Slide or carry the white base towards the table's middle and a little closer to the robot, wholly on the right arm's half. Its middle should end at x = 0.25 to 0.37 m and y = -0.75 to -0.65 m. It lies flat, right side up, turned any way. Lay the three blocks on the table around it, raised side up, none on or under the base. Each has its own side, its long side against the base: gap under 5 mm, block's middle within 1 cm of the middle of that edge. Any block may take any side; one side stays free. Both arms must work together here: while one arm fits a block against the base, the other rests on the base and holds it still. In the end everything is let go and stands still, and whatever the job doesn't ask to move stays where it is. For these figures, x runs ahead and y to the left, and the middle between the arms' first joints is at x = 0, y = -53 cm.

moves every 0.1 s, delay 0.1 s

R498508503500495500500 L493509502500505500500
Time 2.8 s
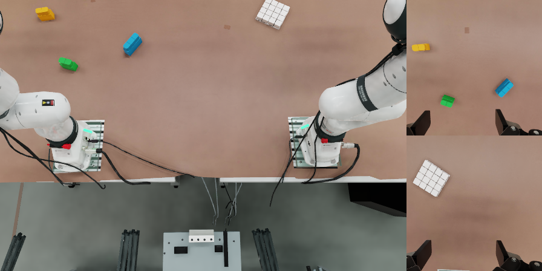C576 R633686459504600492600496509089e625621345 L367682456502600492599499511089e362623343

R496516505500490500500 L485517504501510500500
R492530510501481501500 L472531507501518500500
R489541513501475501500 L461541509502524500500
R486551515502469501500 L450552511502530501493
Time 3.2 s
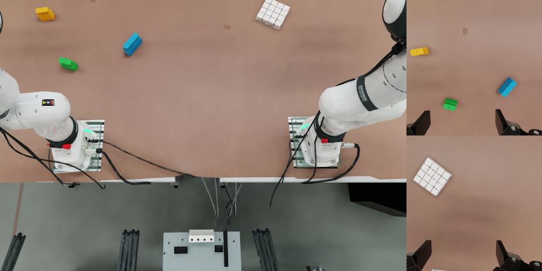C576 R633690460504600493598497519089e625621346 L364687457502600492600498501089e361623344

R484557516502465501500 L444559512502534501493
R483559517502462501500 L441562512502537501491
R483559517501461501500 L441563512502538501500
R484558517501461501500 L442562512503539501495
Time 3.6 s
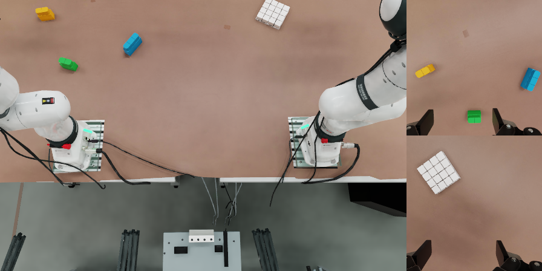C576 R627709466504600496583499555089e624623350 L347707461501600494593497464080e358624347

R484558517501461501500 L442561512503539501500
R484558518502461501500 L443561512503539501494
R484558518502461501500 L442560512502539501500
R484558518501461501495 L443561513502538501494
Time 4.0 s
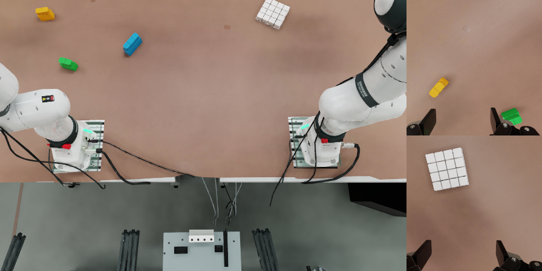C576 R622727472503600499556499583089e623626357 L330726465500600497573498432074e353627352

R484558518501461501495 L443561514502538501500
R484558519500461501495 L447560514502536501495
R484558520500461502500 L450560513501534501500
R485558520500461502500 L456558512501530501500
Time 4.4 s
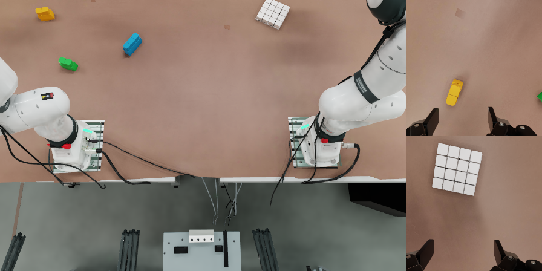C576 R617745476502600499520500598084e623630366 L315745467500600499545499411069e347633360

R486559521500462502500 L461555513501527501500
R488560522500465501500 L469550514501521501500
R490561522501469501500 L476546514501517501500
R493560520501477501500 L485536512501512501500
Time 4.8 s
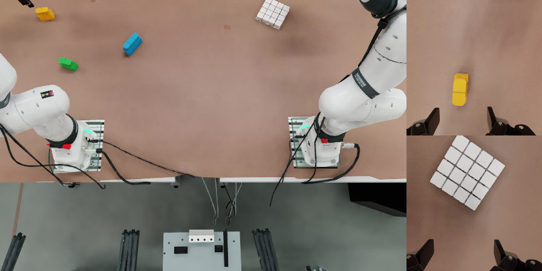C576 R613763479500600499484501599084e623638375 L305762468500600499525499403069e341639367

R496557516501484501500 L491527511501508501500
R499552513501490500500 L494513509501505501500
R500547511501494500500 L495503508501504501500
R500537509501496500500 L495497507501504501500
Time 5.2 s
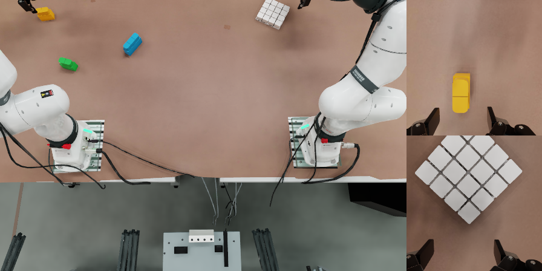C576 R611781481499600499473501596084e623646384 L304770469501600499521499402069e339644371

R500530509 L495496506501503501500
R501522508 L495496505500503501500
R501518508 L495497504500503501500
R501510508 L496498503
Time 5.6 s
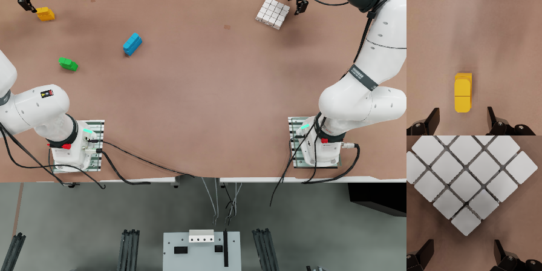C576 R611789481499600499472501596084e624651388 L304769470500600500520500402069e339644371

R502505507 L497500502
R502501507
R502499506
R502499506
